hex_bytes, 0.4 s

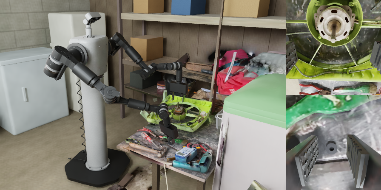R 197 908 1559, 23 96 16, 59 -1 -81, 31. L 285 746 1936, 1 100 1, 84 0 -54, 80. Camera 936, 0 34 94, 100 0 0

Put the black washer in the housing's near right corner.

7F07FD8388008008009F1800800800800800800000
